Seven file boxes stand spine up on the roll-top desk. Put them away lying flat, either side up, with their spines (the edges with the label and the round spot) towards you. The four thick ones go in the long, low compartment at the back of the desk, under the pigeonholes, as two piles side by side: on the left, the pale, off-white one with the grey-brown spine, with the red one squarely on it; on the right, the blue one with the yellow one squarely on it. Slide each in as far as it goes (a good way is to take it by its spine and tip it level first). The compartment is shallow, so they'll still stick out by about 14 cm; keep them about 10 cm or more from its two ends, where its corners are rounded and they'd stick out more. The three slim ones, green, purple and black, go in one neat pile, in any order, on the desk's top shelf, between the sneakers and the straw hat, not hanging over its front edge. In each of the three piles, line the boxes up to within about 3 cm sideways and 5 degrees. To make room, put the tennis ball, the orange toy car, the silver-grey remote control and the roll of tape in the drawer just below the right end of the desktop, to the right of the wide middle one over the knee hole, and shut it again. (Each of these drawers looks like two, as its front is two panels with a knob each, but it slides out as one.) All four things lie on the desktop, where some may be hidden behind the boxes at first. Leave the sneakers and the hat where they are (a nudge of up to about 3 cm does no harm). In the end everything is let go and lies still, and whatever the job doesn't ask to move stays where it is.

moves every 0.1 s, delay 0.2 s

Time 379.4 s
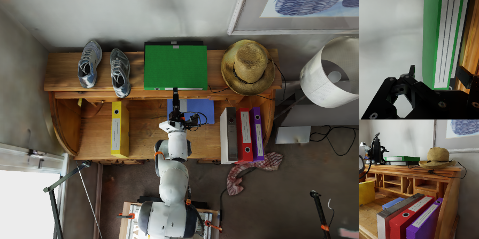C577 R492782354495505600501600495078e487737211

R496496535497500499500
R497504548497501500500
R497507544
R499508535
R500507528
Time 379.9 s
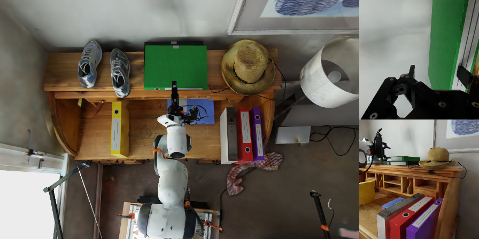C577 R491777363495507600501600493078e487737212

R501505524
R501503519
R501503516
R501503511
R501504508
